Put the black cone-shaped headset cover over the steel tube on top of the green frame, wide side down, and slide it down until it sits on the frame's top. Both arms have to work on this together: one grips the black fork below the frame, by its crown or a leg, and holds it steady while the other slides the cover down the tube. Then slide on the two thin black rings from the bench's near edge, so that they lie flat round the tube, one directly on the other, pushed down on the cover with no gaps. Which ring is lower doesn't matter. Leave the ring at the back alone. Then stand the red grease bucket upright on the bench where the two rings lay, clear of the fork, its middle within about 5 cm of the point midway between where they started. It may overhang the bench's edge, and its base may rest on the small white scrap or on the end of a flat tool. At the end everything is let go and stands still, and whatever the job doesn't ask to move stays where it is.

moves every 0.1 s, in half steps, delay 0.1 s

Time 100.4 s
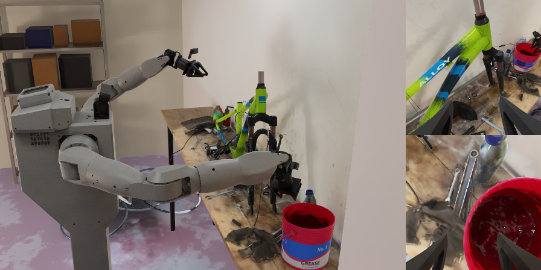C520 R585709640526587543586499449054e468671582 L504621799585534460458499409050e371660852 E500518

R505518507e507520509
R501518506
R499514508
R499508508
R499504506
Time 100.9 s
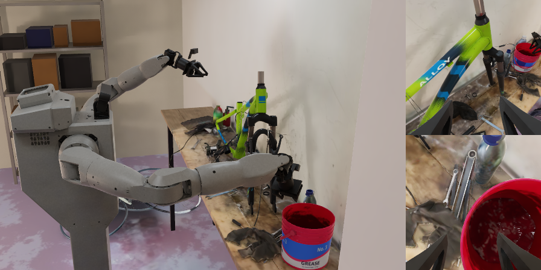C520 R586710640527586543586499449054e469673583 L504621799585534460458499409050e371660852 E500518

R499504506
R499504506
R497504506
R497504504
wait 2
R496518501
R491534503
R487548504
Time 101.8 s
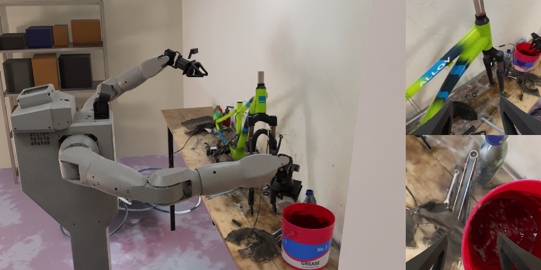C520 R585713642526586543587499450054e469675583 L504621799585534460458499409050e371660852 E500518

R488554500502500502500
R493558493
R499556494
R501548496
R500542498
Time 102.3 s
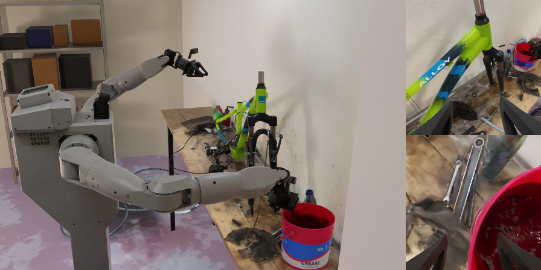C520 R583727642524587544587500450054e468680582 L504621799585534460458499409050e371660852 E500518

R500520498
R502504498
R502498498500500500460
R502496498500500500460
R503496496500500498461
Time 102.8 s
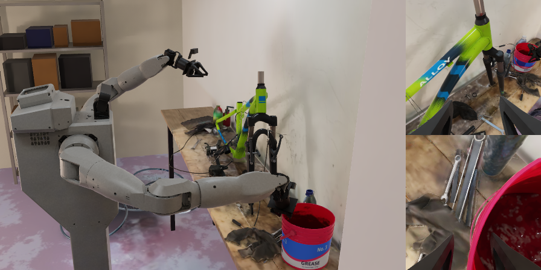C520 R584730641525586543587500450014e468682582 L504621799585534460458499409050e371660852 E500518

R500496502500500500481
R496500501500500502493
R498498502502500502493
R498498500502500502493
R502494498498500498493
R508490499497500493493
R515484496495500491493
R519480495492500486493
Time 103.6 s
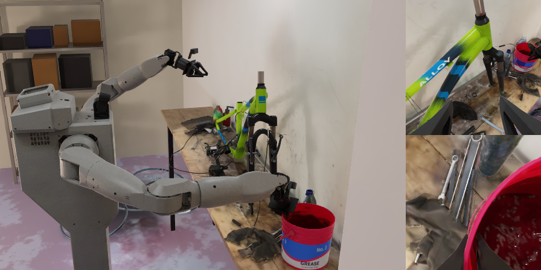C520 R584730641526587542587498450009e468682582 L504621799585534460458499409050e371660852 E500518

R521464496494500487493
R521448494494500487493
R519428497496500487493
R519406497498500487493
R518392501500500486493
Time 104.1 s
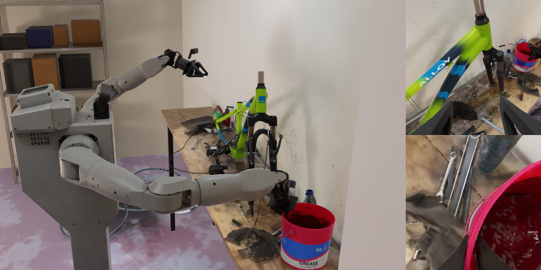C520 R583728641525589539587497451009e468680581 L504621799585534460458499409050e371660852 E500518

R520384499501500482493
R525404496499500480493
R525428494499500482493
R526448492499502484493
R525454494498502486493
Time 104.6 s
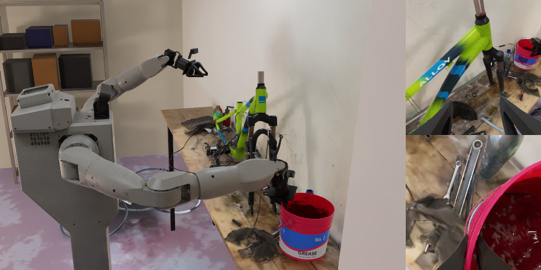C520 R582718641526588539587496451009e468676580 L504621799585534460458499409050e371660852 E500518

R525454494498500486493
R525454496499500484493
R523458498500500486493
R516468499499500492493
R506482501
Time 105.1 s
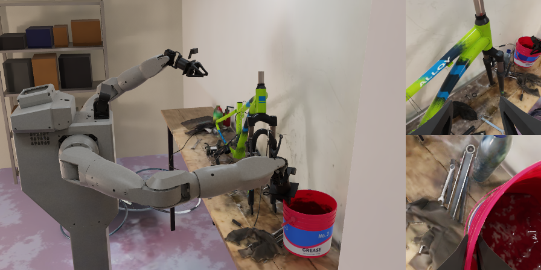C520 R585713641532587539587491451009e467675580 L504621799585534460458499409050e371660852 E500518

R500498500
R500504498
R500504498
R500504500
R473504503500496500493
R446504507500492500493
R425500511502490500493
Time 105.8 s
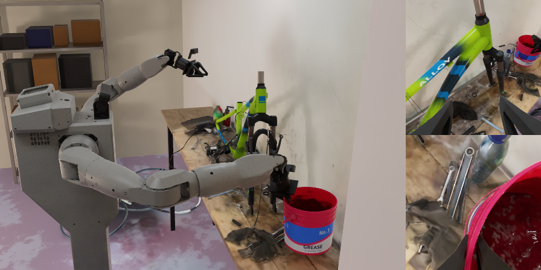C520 R581713643531587539588489453009e465674578 L504621799585534460458499409050e371660852 E500518

R422496507504490503493
R427496501500490500493
R458494499
R458492499500496498493
R444490505501492496493
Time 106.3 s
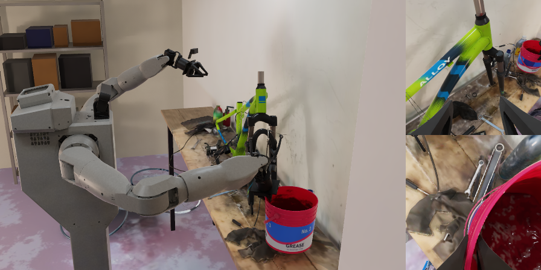C520 R564713644527587541591490460009e456675567 L504621799585534460458499409050e371660852 E500518

R425490513502488498493
R446492509504492503493
R450496506502494500493
R447496503499494496493
R427494510500488498493
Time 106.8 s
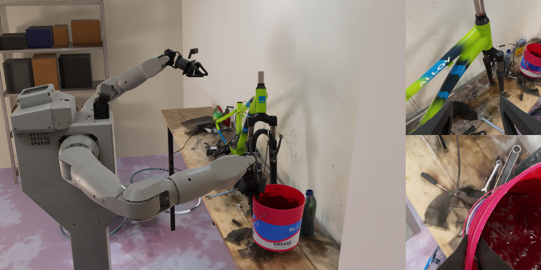C520 R551713647525587543594489467009e450675561 L504621800585534460458499409050e371660852 E500518

R448494505502492502493
R450494506502494500493
R444492505500492498493
R427492510500488498493
R446494505502492500493
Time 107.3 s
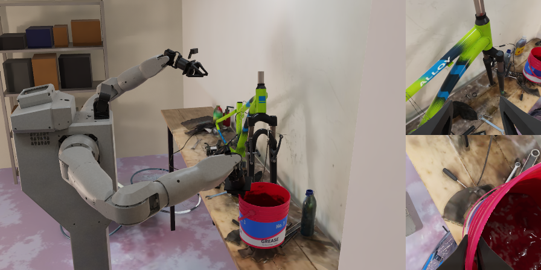C520 R535712649520587545596491475009e443676555 L504621800585534460458499409050e371660852 E500518

R452494508502494500493
R446492509500492498493
R431492514500488498493
R448492509502492500493
R453496516502492500493
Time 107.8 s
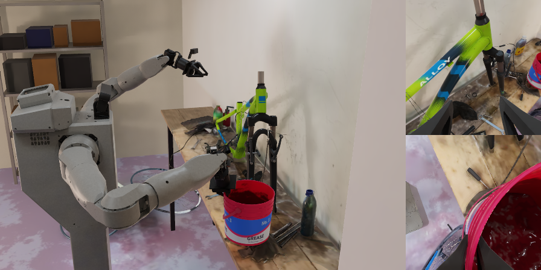C520 R520712652516586548598492482009e436676551 L504621800585534460458499409050e371660852 E500518

R451496524500490498493
R439496534501486496493
R451496524502490500493
R458500533502488500493
R460502544500488500493
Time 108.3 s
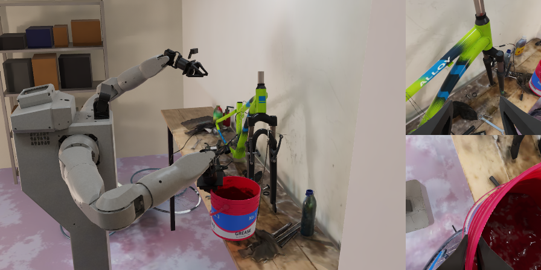C520 R509712659512586549599492491009e434676549 L504621800585534460458499409050e371660852 E500518

R456502555498484498493
R466502543500488500493
R469504551502486500493
R471506562502486500493
R473508570500484498492
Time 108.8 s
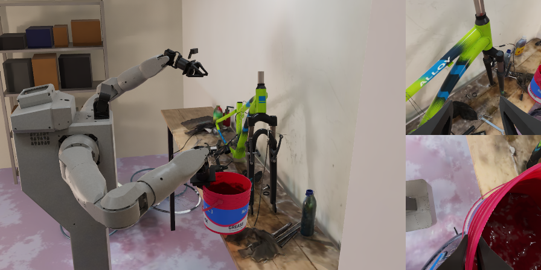C520 R501713671508586550600490501009e440676553 L504621799585534460458499409050e371660852 E500518

R481504553500488500493
R478504555500486502493
R481506564502486502493
R483508574500486500492
R488506557500490500493
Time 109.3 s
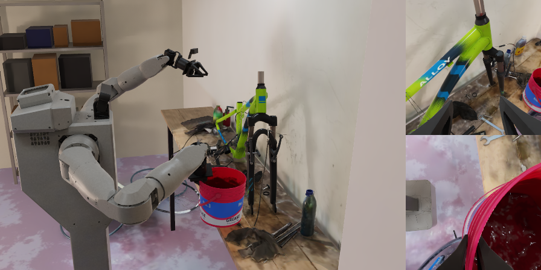C520 R497714685502586550599490512009e449676560 L504621799585534460458499409050e371660852 E500518

R484508556502488500492
R487510563502488500493
R489512573500486500492
R492508556500490500493
R490512557500488500493
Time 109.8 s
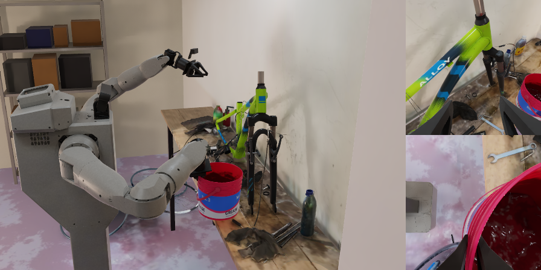C520 R495715699498586551597490520009e458677569 L504621799585534460458499409050e371660852 E500518

R493520562500490500493
R495526572500490500493
R495520552500492500493e532494540
R493520552502490502493e529494542
R501516553502492502492
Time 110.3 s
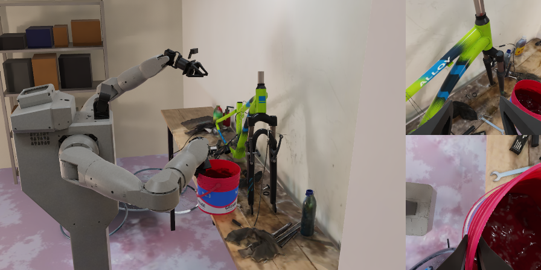C520 R493719711493586550596491528009e467677580 L504621800585534460458499409050e371660852 E500518

R511510543
R509516542501496496493
R499522538
R496528534499494504493
R498522524
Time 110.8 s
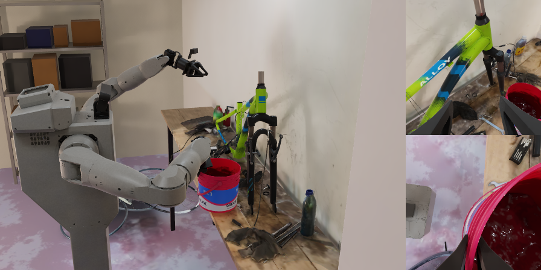C520 R495723720493586550595490530009e472678587 L504621800585534460458499409050e371660852 E500518

R498520514
R499518506
R502522502
R502524502
R500516502
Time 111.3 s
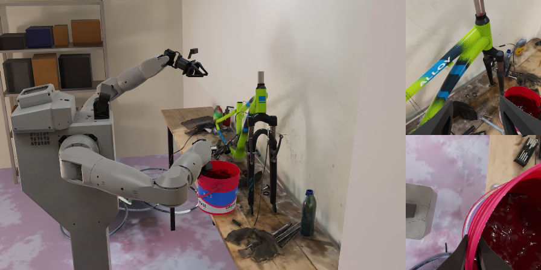C520 R495727722492586550595491531009e473679590 L504621800585534460458499409050e371660852 E500518

R497514504500498502492
R497514504499498506492
R497516504499498508492
R495514503499500506492
R494514501
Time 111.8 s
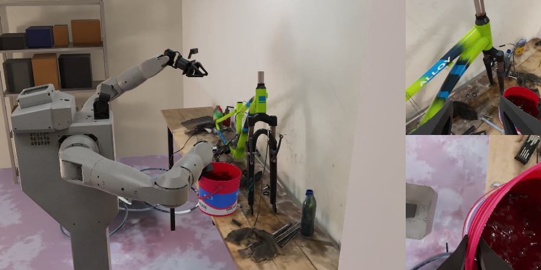C520 R496728722491586549595492531009e473680591 L504621800585534460458499409050e371660852 E500518

R492514499
R492516499
R492514499
R492514499
R492512499
R494512499
R496508499
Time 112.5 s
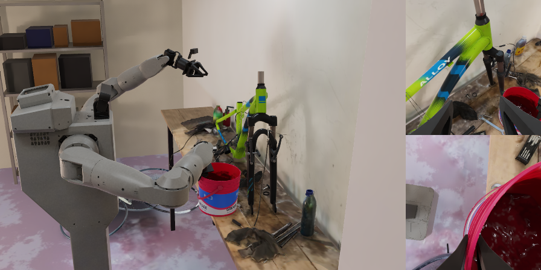C520 R496728723490586550595493531009e473681591 L504621800585534460458499409050e371660852 E500518

R498506498
R498504498
R498504498
R500504498
hold
R500502498500500500540
R500502498500500500540
R499502496498500502539
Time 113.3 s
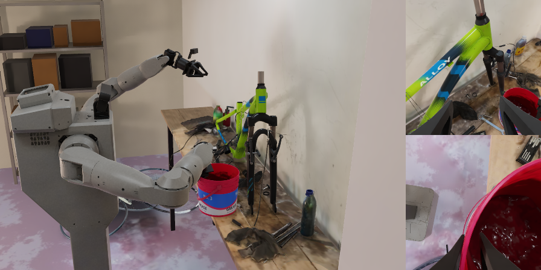C520 R496728723491586551595492531037e473681591 L504621800585534460458499409050e371660852 E500518

R495504495497500504519
R495504495498500502506
R496502497
hold
hold
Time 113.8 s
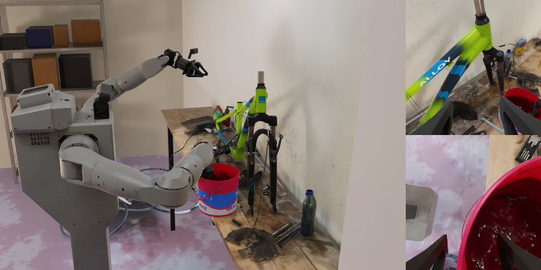C520 R496728723490586550595493531055e474679591 L504621800585534460458499409050e371660852 E500518

R500476500
R500452500
R500418498
R497396495
R484398473
R474408449
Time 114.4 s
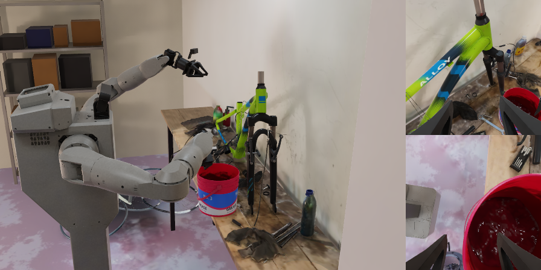C520 R494711721490586550594493532055e472673588 L504621800585534460458499409050e371660852 E500518

R469422432
R470428428
R475442443
R479452456
R490476478e480472476
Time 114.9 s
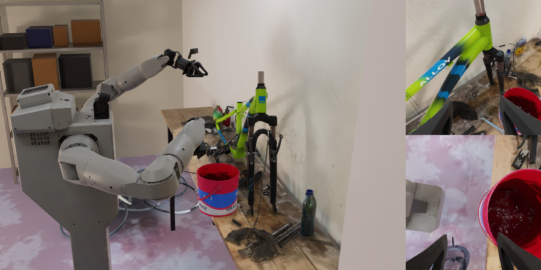C520 R488695706491586550595492531055e465665578 L504621800585534460458499409050e371660852 E500518

R493492493e492480490
R500496500
hold
hold
hold
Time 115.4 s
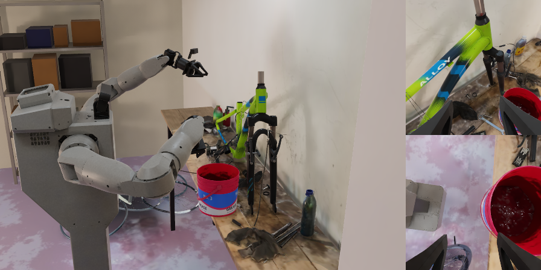C520 R487694705490586550595493531055e463662575 L504621800585534460458499409050e371660852 E500518

hold
hold
hold
hold
hold
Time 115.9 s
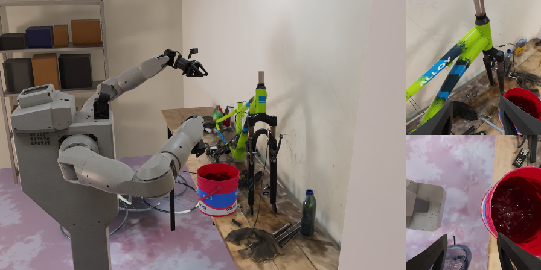C520 R487694705490586550595493531055e463662575 L504621800585534460458499409050e371660852 E500518

hold
hold
hold
hold
hold
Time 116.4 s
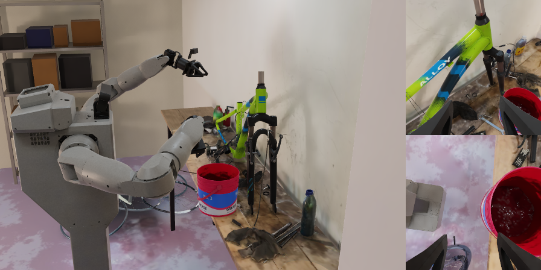C520 R487694705490586550595493531055e463662575 L504621800585534460458499409050e371660852 E500518

done
